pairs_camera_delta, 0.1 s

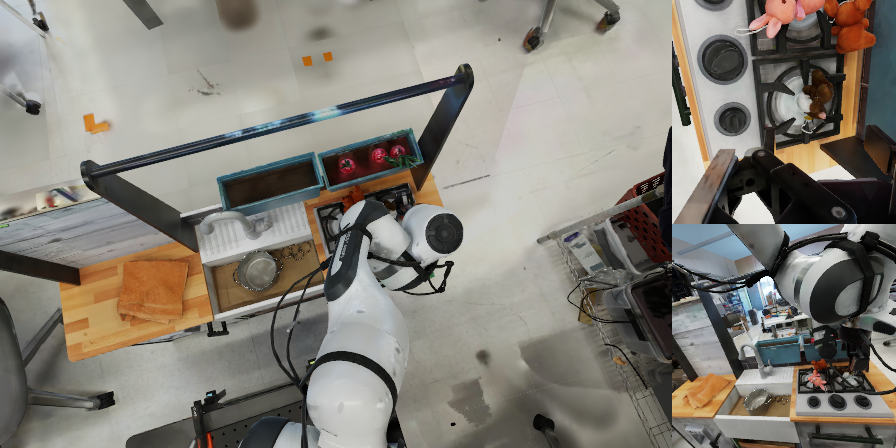R 159 -17 1000, -7 -10 99, -23 -97 -11, 77. Camera 1232, 0 -24 -97

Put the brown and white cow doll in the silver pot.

position x=+6 y=-4 z=+5 rotation rx=-0.5 ry=-0.7 rz=+1.6 grip=+1
